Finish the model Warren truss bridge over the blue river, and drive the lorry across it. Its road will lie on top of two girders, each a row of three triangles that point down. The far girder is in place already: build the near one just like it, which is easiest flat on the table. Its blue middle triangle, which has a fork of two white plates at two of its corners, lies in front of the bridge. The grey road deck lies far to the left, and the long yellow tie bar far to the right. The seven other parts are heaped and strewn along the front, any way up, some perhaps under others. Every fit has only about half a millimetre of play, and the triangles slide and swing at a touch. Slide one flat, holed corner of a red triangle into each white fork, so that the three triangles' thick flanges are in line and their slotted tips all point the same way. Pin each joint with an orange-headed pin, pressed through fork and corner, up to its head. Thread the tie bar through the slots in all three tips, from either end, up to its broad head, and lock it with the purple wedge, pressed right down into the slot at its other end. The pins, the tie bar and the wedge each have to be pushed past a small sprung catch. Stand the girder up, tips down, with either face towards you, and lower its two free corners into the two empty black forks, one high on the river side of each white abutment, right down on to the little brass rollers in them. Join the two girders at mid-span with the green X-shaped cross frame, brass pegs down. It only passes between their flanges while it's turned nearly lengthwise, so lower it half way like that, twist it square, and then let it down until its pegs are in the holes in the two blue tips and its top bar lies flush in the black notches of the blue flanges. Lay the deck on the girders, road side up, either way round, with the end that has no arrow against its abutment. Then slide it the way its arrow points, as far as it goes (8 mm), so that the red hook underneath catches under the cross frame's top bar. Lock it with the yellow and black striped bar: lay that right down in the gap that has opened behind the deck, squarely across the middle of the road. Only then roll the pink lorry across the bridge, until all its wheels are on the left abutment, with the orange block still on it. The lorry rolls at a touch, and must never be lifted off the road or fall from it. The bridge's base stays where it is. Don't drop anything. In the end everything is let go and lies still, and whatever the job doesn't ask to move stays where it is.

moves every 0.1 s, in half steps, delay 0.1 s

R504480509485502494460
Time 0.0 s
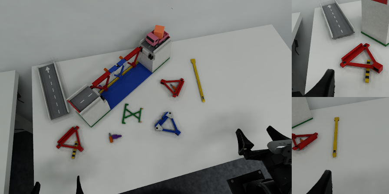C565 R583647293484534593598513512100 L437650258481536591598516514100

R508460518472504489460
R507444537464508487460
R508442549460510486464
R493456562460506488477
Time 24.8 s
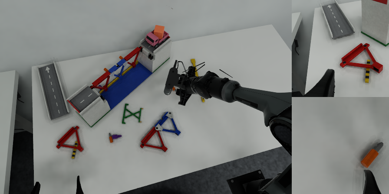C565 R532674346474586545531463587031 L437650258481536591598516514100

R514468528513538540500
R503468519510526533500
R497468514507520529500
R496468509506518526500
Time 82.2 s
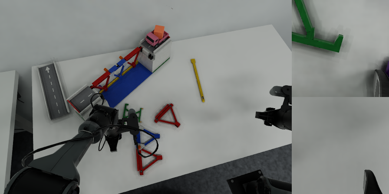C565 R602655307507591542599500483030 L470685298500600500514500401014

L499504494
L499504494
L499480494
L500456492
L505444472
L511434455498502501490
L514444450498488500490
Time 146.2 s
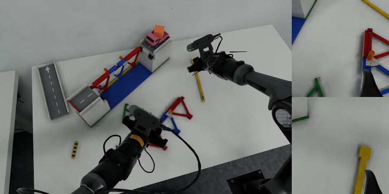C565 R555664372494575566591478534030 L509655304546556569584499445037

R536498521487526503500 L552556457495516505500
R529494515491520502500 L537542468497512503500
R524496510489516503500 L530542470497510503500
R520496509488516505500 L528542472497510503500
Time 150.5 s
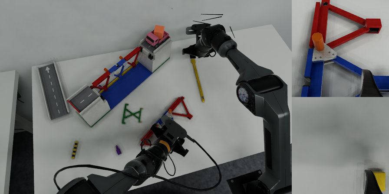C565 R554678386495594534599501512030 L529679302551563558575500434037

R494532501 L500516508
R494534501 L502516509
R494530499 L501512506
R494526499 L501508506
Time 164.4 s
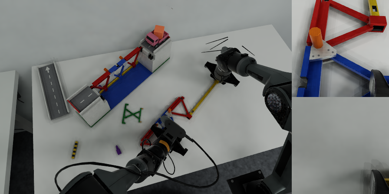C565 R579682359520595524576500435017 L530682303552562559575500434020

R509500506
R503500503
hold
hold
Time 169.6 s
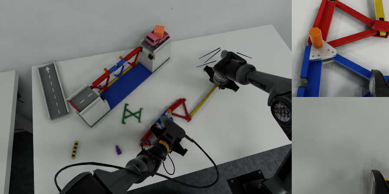C565 R576678353525592530575501434017 L529682303552562559575500434020

R513504515
R516506518498500501490
R517506523498500501490
R519506525497502503490
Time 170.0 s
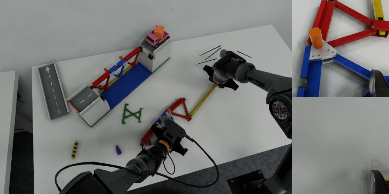C565 R576680354523593528576501435017 L530682304552562559575500434020

R520506526497502503490
R523504524
R523502524498502501490
R521502522
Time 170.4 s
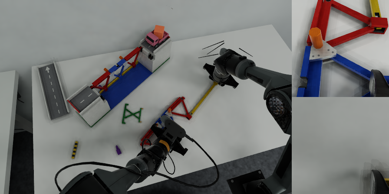C565 R577681357521594526576500436017 L530682304552562559575500434020

R521500522
R521502522500502502490
R522500520
R519498515
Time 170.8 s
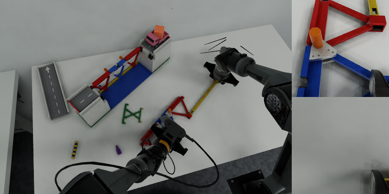C565 R578682359520595525577500436017 L530682304552562559575500434020

R518496511
R516496510
R516496510
R513496507
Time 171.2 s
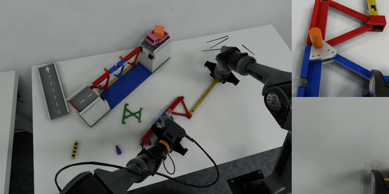C565 R579682360520595524576501435017 L530682303552562559575500434020

R509498504
R503498503
hold
hold
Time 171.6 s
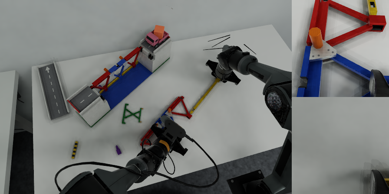C565 R580682361520595525576501435017 L530682303552562559575500434020

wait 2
R506498501
R512496501500500498490
R512494501
R508496502
R504496501
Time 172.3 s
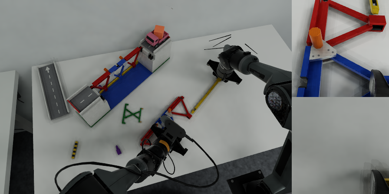C565 R581682361521595525576500435017 L530682303552562559575500434020

R502496500
R501496502
R501496502
R500496502
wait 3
R495496497
R491496496500500498490
R487496493
R486498490
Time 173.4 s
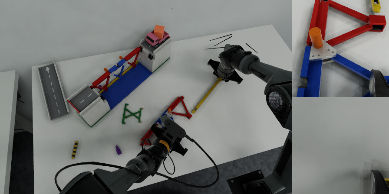C565 R582681361522594525576500435017 L530682303552562559575500434020

R482500487
R483502484
R482504481
R482504479
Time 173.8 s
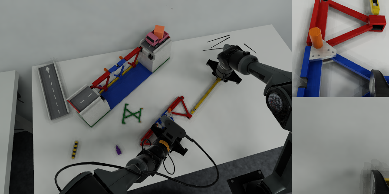C565 R580681360522594525576500435017 L530682303552562559575500434020

R482504479
R482504479
R479504476
R474504473
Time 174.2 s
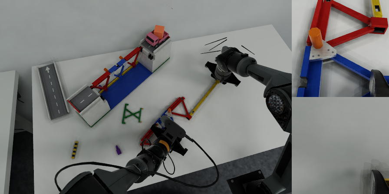C565 R579681357523594525576499435017 L530682303552562559575500434020

R468504470
R466506469
R466504469
R464504469
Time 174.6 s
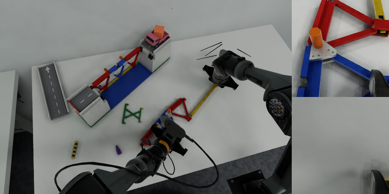C565 R576680354524594524576498434017 L529682303552562559575500434020

R459508465
R456512462497498505490
R454514460497498505490
R454518462494498507490
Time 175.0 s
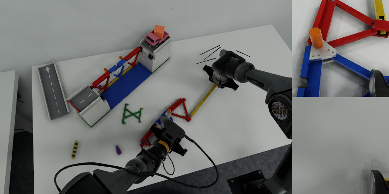C565 R576679353525593528575499434017 L529682303552562559575500434020

R450520459492496506490 L503500503
R447522456492496506490 L503500503
R444522453492498506490 L505500503
R442522451490496508490 L505498505
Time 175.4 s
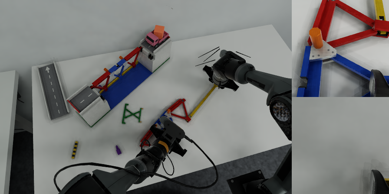C565 R576678352526592529575500434017 L529682303552562559575500434020

R444524451490496508490 L505500505
R444526453490496508490 L507500506
R444526453490496508490 L507498506
R443526455490496508490 L507498506
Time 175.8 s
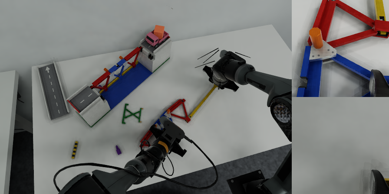C565 R576677352526592530575500434017 L529682302551562559575500434020

R443528455488496507490 L506500508
R445528456487496509490 L506500508
R445528456487496509490 L506500508
R445528456488496507490 L509498506
R445528456488496507490 L509498506
R445528456487496509490 L506498508
R445528456487496509490 L506500508
R445528456488496507490 L508498508
R445528456488496507490 L508498508
R500500500500500500490 L506500508
L506500508
R493504494 L508498508
R493504494 L509498506
R491504494 L507500506
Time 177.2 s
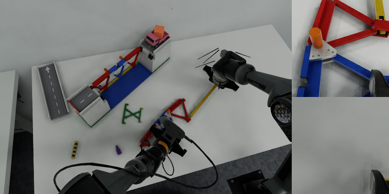C565 R576677352526592530575500434017 L529682303552562559575500434020

R490506491 L503500503
R488506491
R488506491
R494506499
R503506505
R508508510
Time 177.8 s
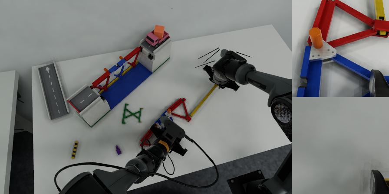C565 R576677353526591531575500434017 L529682303552562559575500434020

R511510515495500503490
R514512518495500503490
R516512520495500503490
R517512523495502505490
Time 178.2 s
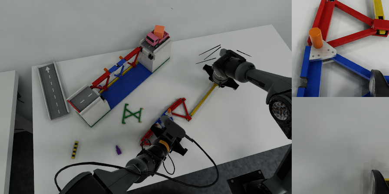C565 R576678354524593529576500435017 L529682303552562559575500434020

R520512526497502505490
R523510524
R523508524498502501490
R521506522
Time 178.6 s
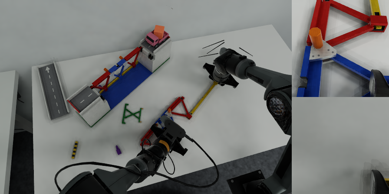C565 R576680357521594526576500436017 L529682303552562559575500434020

R521508522498502501490
R524508520498502501490
R524508518498502501490
R523504514
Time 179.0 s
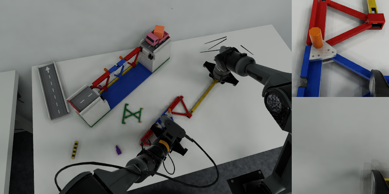C565 R577682359520595525577500436017 L529682303552562559575500434020

R520502511
R518500509
R518500509
R518500509
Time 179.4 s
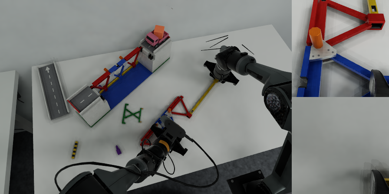C565 R577682359519595524577500436017 L529682303552562559575500434020

R518502509
R515500506
R509500504
R503500503
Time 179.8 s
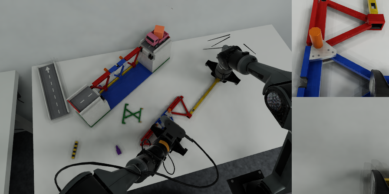C565 R579682360520595524576500435017 L529682303552562559575500434020

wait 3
R504496501
R506490501502498499490
R501492496
R496492493
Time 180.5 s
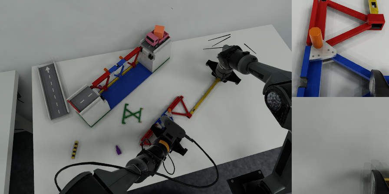C565 R580682361520595524576500435017 L529682303552562559575500434020

R491494487
R485496486
R483496484
R480496483
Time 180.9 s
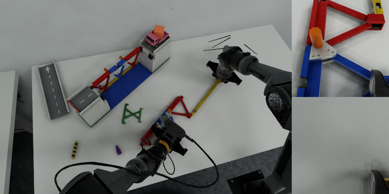C565 R580682359521595523576499435017 L529682303552562559575500434020

R475496477
R471496476
R469496476
R469496476
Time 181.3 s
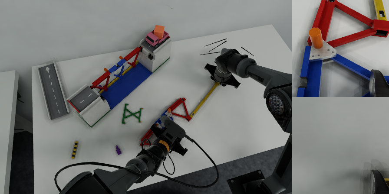C565 R578682355522595523576498435017 L529682303552562559575500434020

R469496474
R469498474
R466500471
R463504468
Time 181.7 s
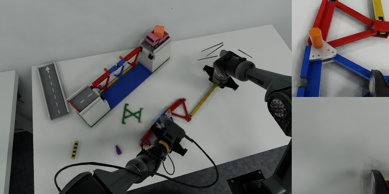C565 R576680354523594526576500435017 L529682303552562559575500434020

R461508466
R461510468495498505490
R457512465495498505490 L503500503
R454514460495498505490 L503500503
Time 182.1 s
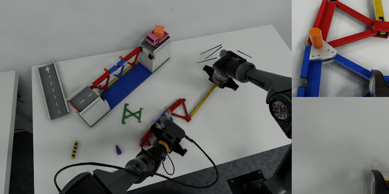C565 R576679353524593528576500435017 L529682303552562559575500434020

R451514455493498504490 L503500503
R449516455492498506490 L503498503
R449518455492496506490 L503500503
R451520457490496506490 L505500505
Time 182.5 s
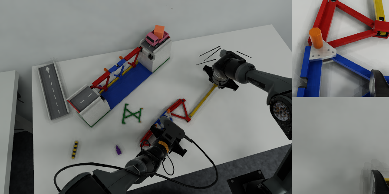C565 R576678353524593529575501434017 L529682303552562559575500434020

R450520459490496508490 L505498505
R450522459490498508490 L505498505
R452522459490496508490 L505498505
R452522459490496508490 L505498505
R450522459490496508490 L505500505
R450522459490496508490 L505500505
R452522459490498508490 L505498505
R452520459490498508490 L505498505
R450522459490496508490 L505498505
R452522459490496508490 L505498505
R452522459490498508490 L505500505
R500500500500500500490 L507498506
L505498505
R495502495 L505498505
R493504494 L505500505
R493504494 L505498505
R493504494 L505498505
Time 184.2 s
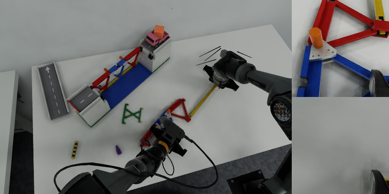C565 R576678353525592529575501434017 L529682303552562559575500434020

R491504494 L503500503
R491504494 L503500503
R491504494
R498504500
R502504507
R507504512
